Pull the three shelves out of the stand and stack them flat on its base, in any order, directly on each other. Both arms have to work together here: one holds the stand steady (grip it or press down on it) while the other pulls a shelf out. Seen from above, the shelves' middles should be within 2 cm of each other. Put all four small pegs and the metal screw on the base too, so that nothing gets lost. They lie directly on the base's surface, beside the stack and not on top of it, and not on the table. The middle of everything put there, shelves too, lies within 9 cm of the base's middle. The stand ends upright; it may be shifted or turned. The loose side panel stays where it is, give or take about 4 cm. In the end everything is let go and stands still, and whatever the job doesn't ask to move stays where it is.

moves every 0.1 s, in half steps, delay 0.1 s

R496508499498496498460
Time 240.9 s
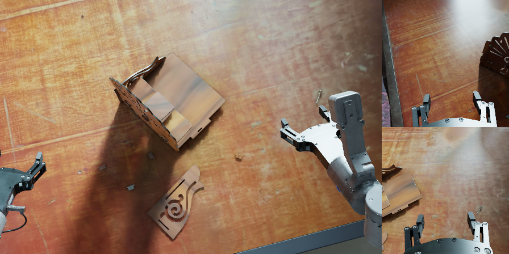C575 R552716314471558576593501536071e592666187 L419714292503556583600504493071e449669165

R492516498495492495460
R483530495490484490463
R476540495487478485482
R472548495485476483493
R470550496485474483500
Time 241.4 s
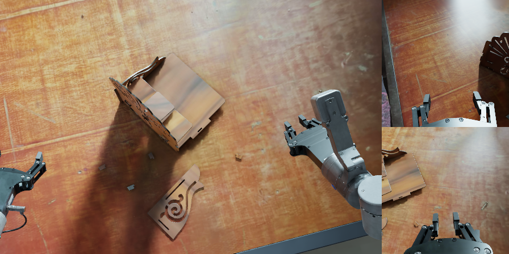C575 R548724312468567566588496547023e596667193 L419714292503556583600504493071e449669165

R468552496483472482500
R470550496483472481500
R468550496483472481500
R468550496483472482500
R470550498485472483500
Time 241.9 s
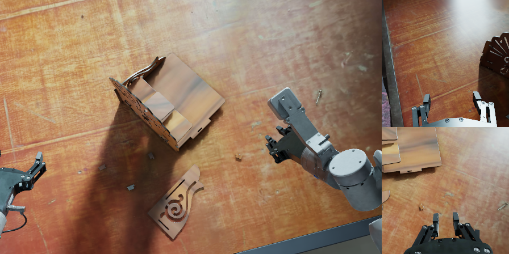C575 R541738309466582546573493568023e602671210 L419714292503556583600504493071e449669165

R472550499485472483500
R472552497483472481500
R474552499483472481500
R473548501485474483500
R477542502487478483500
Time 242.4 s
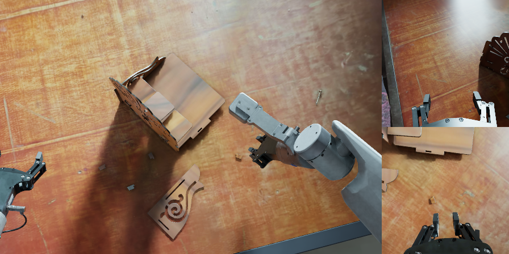C575 R533752307471593524553495584023e602673230 L419714292503556583600504493071e449669165

R481530503490484488500
R484522501493486493500
R488520500493488493500
R488518500495490493500
R487514502495492495500
